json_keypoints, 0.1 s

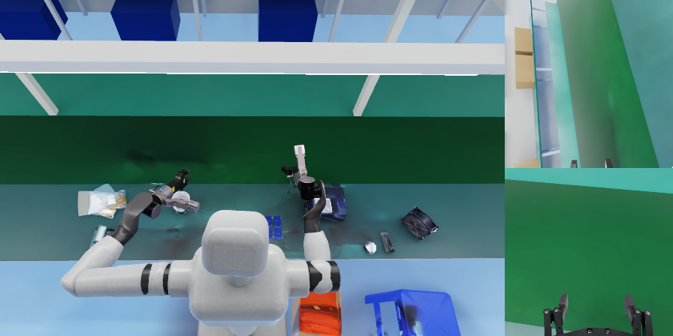R 569 -241 125, 80 8 -59, 11 -99 1, 71. L 500 239 163, 79 -44 -43, -41 15 -90, 36. Camera -193 -18 1322, 53 -2 -85, -2 -100 2
{"right": {"points": [473.2, -250.5, 196.6, 564.4, -195.5, 125.0, 574.2, -285.6, 125.7]}, "left": {"points": [405.4, 292.6, 213.9, 488.5, 243.3, 137.4, 511.4, 235.1, 188.3]}}

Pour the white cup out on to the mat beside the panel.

{"left": {"points": [398.3, 298.7, 210.7, 480.9, 250.9, 132.7, 499.9, 234.5, 183.1]}}
